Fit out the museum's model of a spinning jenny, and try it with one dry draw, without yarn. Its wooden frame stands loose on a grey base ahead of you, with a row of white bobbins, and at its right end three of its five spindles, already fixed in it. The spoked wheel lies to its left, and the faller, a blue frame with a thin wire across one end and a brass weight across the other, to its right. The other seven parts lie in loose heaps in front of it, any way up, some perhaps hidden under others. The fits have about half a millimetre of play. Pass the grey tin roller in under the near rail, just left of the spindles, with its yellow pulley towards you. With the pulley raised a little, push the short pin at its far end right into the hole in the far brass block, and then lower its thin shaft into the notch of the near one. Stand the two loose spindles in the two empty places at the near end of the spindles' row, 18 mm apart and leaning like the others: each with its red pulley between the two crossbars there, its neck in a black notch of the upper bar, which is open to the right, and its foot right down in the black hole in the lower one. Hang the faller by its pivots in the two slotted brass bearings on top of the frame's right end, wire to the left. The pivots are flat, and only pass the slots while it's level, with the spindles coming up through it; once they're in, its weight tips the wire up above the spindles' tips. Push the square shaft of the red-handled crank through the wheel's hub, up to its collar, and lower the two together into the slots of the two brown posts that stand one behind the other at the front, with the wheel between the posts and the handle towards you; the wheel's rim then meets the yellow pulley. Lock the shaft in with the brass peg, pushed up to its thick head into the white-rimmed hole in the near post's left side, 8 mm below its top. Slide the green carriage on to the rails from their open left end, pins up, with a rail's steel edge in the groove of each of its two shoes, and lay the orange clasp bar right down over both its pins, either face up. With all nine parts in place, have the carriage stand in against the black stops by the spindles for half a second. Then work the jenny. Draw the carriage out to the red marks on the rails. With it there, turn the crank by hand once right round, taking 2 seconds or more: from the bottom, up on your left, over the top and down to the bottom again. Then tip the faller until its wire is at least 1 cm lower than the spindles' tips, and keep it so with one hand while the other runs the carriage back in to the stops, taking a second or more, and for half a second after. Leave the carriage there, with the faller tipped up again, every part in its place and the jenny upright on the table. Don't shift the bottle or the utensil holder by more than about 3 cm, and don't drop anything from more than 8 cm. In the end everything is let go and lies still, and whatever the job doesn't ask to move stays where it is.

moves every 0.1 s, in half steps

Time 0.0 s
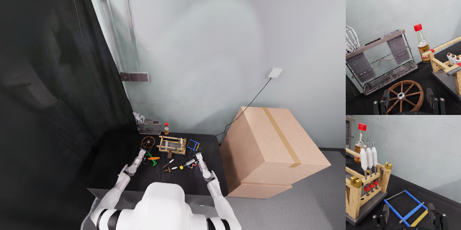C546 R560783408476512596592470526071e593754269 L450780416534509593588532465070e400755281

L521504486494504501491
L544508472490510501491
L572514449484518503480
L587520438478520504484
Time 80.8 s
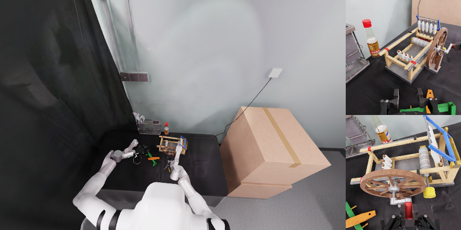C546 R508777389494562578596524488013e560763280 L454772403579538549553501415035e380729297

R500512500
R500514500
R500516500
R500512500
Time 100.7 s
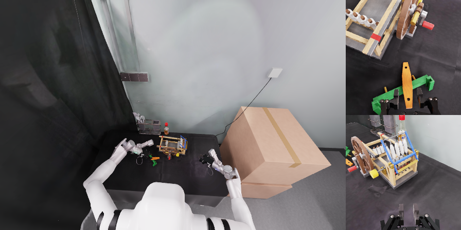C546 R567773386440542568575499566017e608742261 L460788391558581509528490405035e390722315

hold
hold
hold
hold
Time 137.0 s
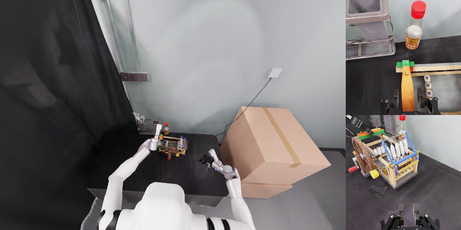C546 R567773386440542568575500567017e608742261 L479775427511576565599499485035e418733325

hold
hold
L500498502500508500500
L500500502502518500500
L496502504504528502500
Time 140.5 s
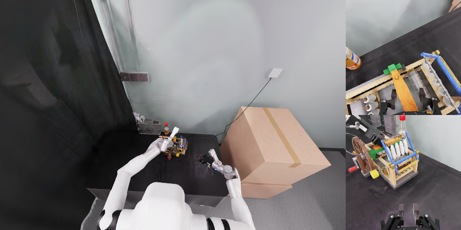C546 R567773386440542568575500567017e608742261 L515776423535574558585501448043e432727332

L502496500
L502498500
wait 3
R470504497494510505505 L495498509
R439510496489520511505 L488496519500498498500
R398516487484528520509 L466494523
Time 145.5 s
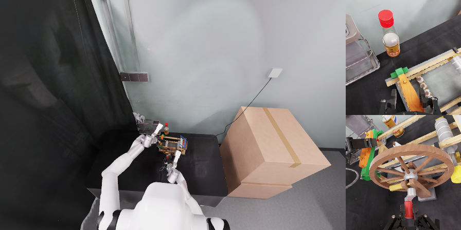C546 R494788390479556580586550487013e551766271 L482775431535573559586500449043e411723329

R476466504e509494531
R482460502e521494534
R494456501
R502456500
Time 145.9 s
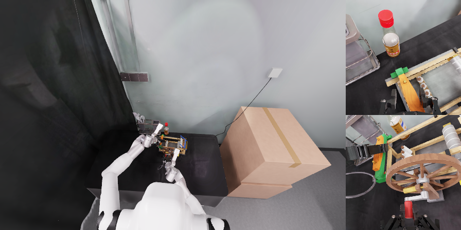C546 R492781390479556580586550488013e553765275 L482775431535573559586500449043e411723329

R514462499
R522466498e538494521
R530474497e550494520
R536482497
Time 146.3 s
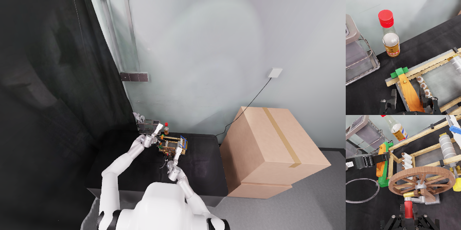C546 R496775390478556580585551488013e559764277 L482775431535573559586500449043e411723329

R538492495
R542500494
R540512494e539498490
R536520495e539496490
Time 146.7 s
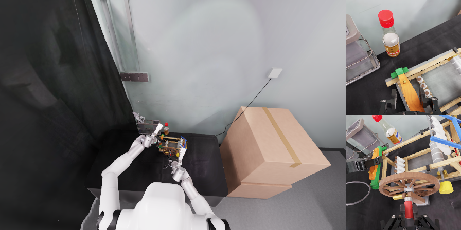C546 R504776389478555580585551488013e565764275 L482775431535573559586500449043e411723329

R530528495
R524534496
R516542497
R508548497
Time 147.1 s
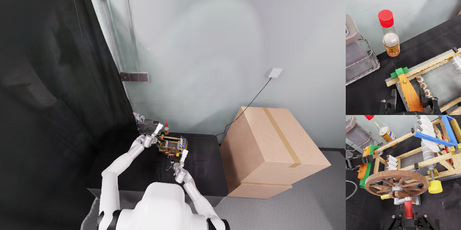C546 R508782388479555581585551488013e569764273 L482775431535573559586500449043e411723329

R494546499
R486538501
R476532502
R474524502
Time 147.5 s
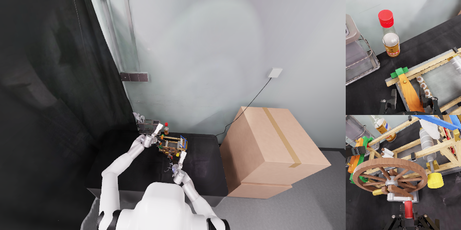C546 R505789389479556580586550488013e568764273 L482775431535573559586500449043e411723329

R480514502
R482508502
R480506502
R480504502
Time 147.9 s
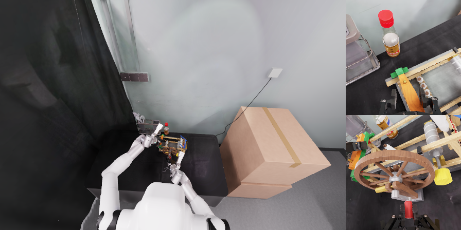C546 R501790389479556580586550488013e565764274 L482775431535573559586500449043e411723329

R482504502
R486502501
R488500501
R486498501
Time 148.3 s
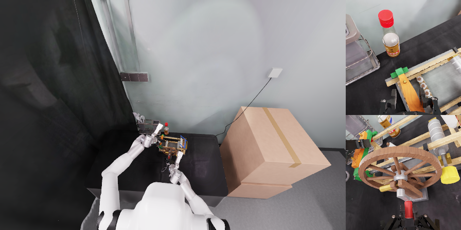C546 R499791390479556580585550488013e563764275 L482775431535573559586500449043e411723329

R486496501
R492498501e505496514
R496500500e509496511
hold
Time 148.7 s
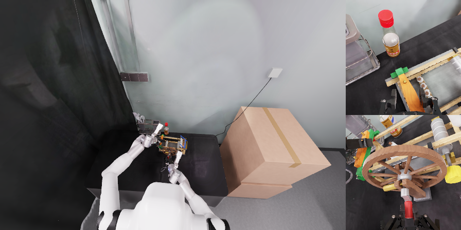C546 R497790390478556580585551488013e564764276 L482775431535573559586500449043e411723329

hold
hold
hold
R500500500500500500514 L502484500
R500500500500500500511 L506466499
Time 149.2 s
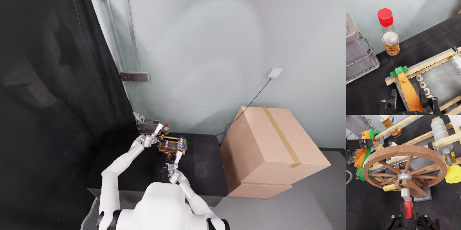C546 R497790390478556580585550488018e564764276 L482774430535574558586500449043e410722329

R503492488500500500509 L502454504502508498495
R506484477 L494452503504518498495
R526474459 L476478502504526500489
R548466449 L472498501504532498491
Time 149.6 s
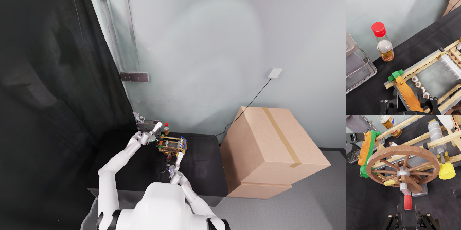C546 R501786384478556580586550488023e568764273 L482768429546572552576498436035e407717329

R581450481499498506500 L464510501504532498486
R598438515497496512500 L464510503504532500490
R617432548499498514500 L466510503504532500486
R616434558499498516500 L468508501504532498490
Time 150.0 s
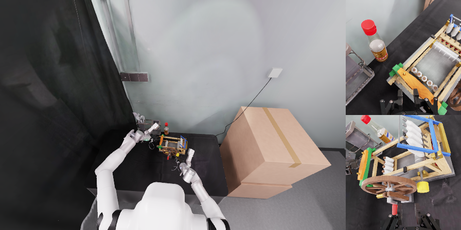C546 R519775387470556577581558490023e580760271 L476771428559570541558498419018e405713330

R619450571498498518494 L484520501504524500486
R620466579498496520494 L496532502504514500491
R609500588496496522495 L510530497500508500489
R597530596494496525500 L508526497498502502495
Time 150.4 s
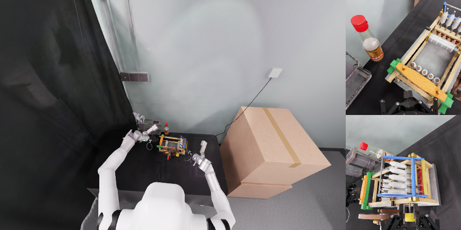C546 R539772403456552574570571492017e588755278 L475776428563569536550499414000e409713332

R565546576494496521500 L508510499
R541546556495500514500 L504504500
R515528527497500506500
R503510508
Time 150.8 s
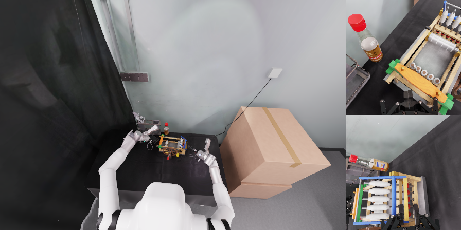C546 R547779412452550572564576490017e589752286 L476776428563569536550499413000e410713332

R496498502
hold
hold
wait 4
R493506511500500502500
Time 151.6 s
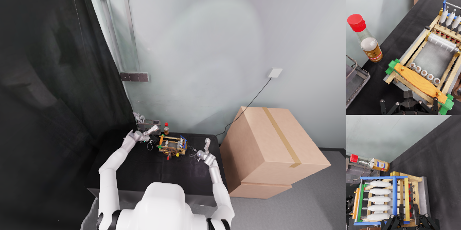C546 R546779413451549572564577491017e588751286 L476776428563569536550500413000e410713332

R486512521
R482516526500500502500
R482514526
R488514521
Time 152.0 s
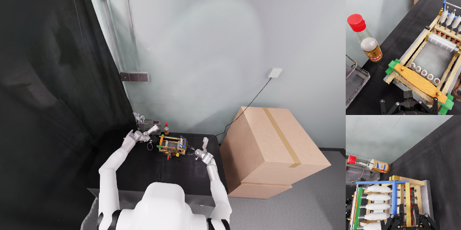C546 R543782417450549572563577491017e585751290 L476776428563569536550500413000e410713332

R491510515
R493508513
R495504509
R498500504
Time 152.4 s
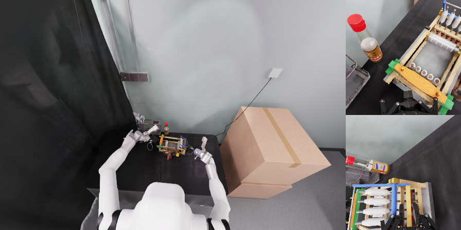C546 R541783419450549572563577491017e584751293 L476776428563569536550500413000e410713332

R502500502500500502483
R502500502500500502483
R502502500500500500492
R500500500500500500493
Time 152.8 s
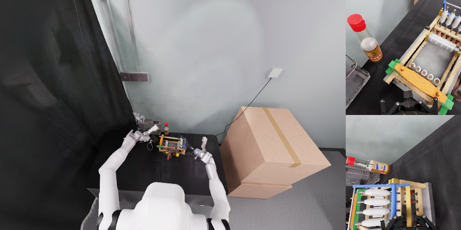C546 R541783419450548572562578491008e584750293 L476776428563569536550500413000e410713332

R500500500500500500493
R500500500500500500493
R504498500497500486493
R506496499495500470493
R506494499497500462493
R506494499495500462493
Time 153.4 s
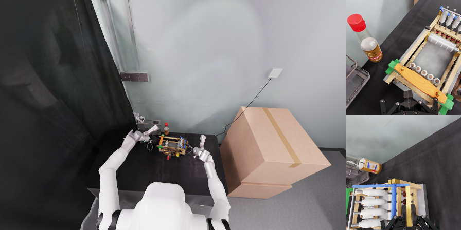C546 R542783419461560570577563488008e584749295 L476776428563569536550500413000e410713332

R506492499495498464493
R506492499495498464493
R506494499495500464493
R504492500495500462493
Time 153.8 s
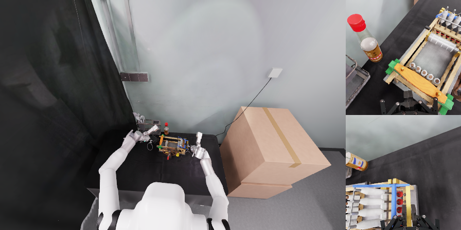C546 R543781419478571567590540487008e582747299 L476776428563569536550500413000e410713332

R502496500498500478493
R500498500499500494493
R502500500
hold
L506500499
L512500499
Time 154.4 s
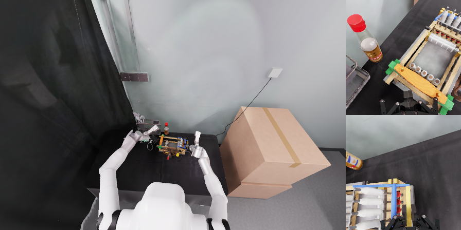C546 R544781419483572567593535486008e581746301 L476777429563569536550500413000e410713332

L526500498
L540500494500500498500
L549500491
L551500491
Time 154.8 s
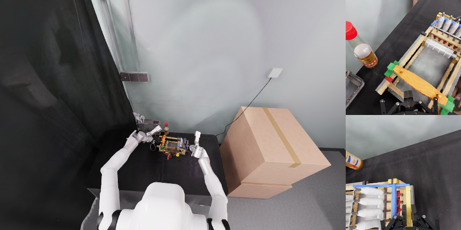C546 R544781419483572567593535486008e581746301 L483777428563569536550500414000e412714333

L551498491
L551496491
L551498491
L553498491
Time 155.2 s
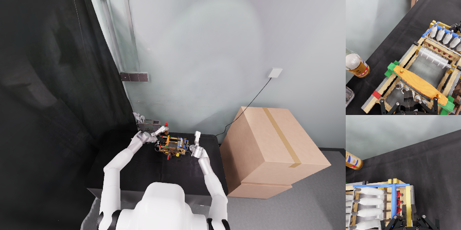C546 R544781419483572567593535486008e581746301 L493777427563569537550500414000e416715334

L553498491
L549498489
L532498493
L526498496
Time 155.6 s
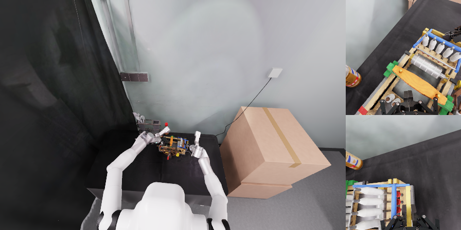C546 R544781419483572567593535486008e581746301 L501777425563569536550500413000e420716335

L526498498
L526498496
L520498496
L514498499
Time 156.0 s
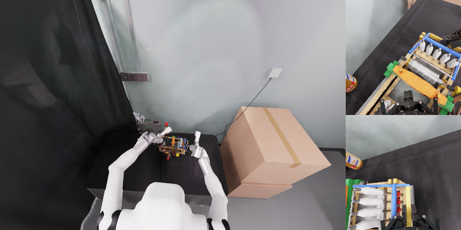C546 R544781419483572567593535486008e581746301 L505777425563569536550500413000e422716335

L514498497
L514500497
L514500497
L512498497
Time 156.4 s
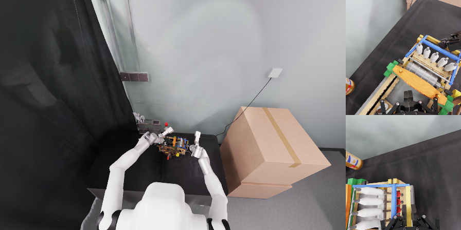C546 R544781419483572567593535486008e581746301 L507777424563569536550500413000e423716335

L510498499
L506498499
L506498499
L506498497
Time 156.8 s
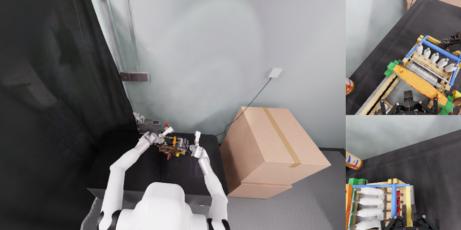C546 R544781419483572567593535486008e581747300 L508777424563569536550500413000e423716335

L506498497
L506498497
L506498497
L506498497
L506498497
L506498497
L506498497
L506498497
L506498497
R498504500504500518493 L498494500
R494508501505500534493 L490490501
R496510500506502540493 L472478497500500500514
R496510500506502540493 L455466494502498500509
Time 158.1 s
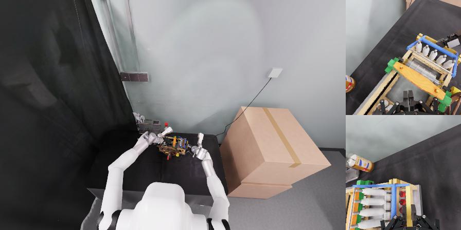C546 R542782419467564569583555488008e583748297 L504775423563569536550500413005e420715335

R494510499506502540493 L447454491502498500521
R494508499506500542493 L446448485500500498514
R496506500502500524514 L446442483500500498524
R500504500501502506511 L446444483502500500517
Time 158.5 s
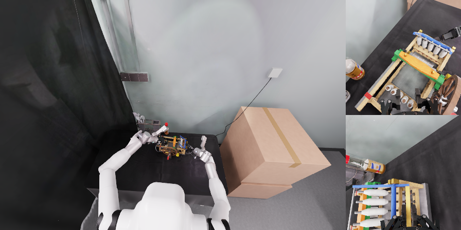C546 R542783420455554571569572489013e585750293 L494766420563569536550500413031e408712331

R503494492500500502508 L459454486502500500517
R504486482 L469464489500498498509
R517476464500498500508 L484478495500500498505
R522466452500500500508 L494488501
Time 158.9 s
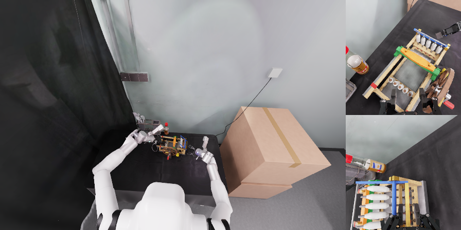C546 R546779415455554571569572489022e587750289 L489761417563569536550499413044e402710329

R527460445500500500518 L498494502
R527458441500498500514 L498494502
R524468452502498500515 L500494502
R517476464502498500508 L500494502
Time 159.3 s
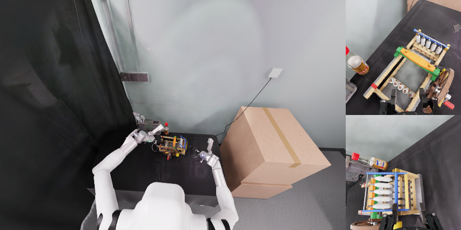C546 R552772405455554571569572489041e593751281 L489761418563569536550499413044e402710329

R504490480500498500505 L498496502
R497496492
R493502495
R494502497
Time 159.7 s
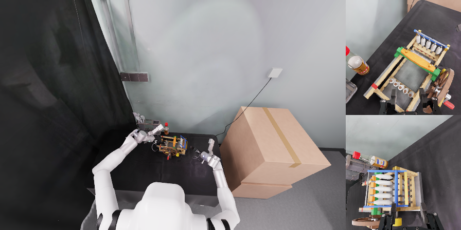C546 R552771404455554571569572490044e594751279 L489761418563568536550500413044e402710329

R496500498
R496500498
hold
hold
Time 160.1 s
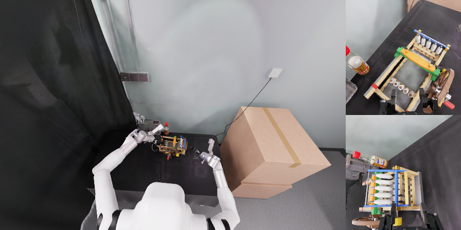C546 R552771403455554571569572490044e594751279 L488761418563568536550499413044e402710329

hold
hold
hold
hold
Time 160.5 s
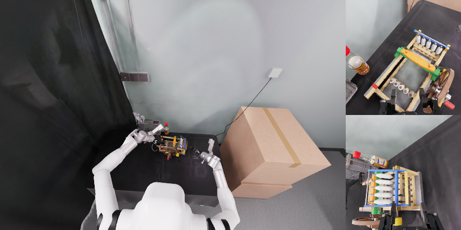C546 R552771403455554571569572490044e594751279 L488761418563568536550500413044e402710329

hold
hold
hold
hold
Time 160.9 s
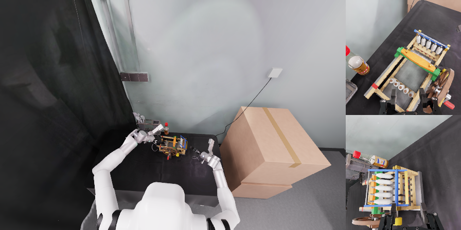C546 R552771403455554571569572490044e594751279 L488761418563568536550500413044e402710329

done
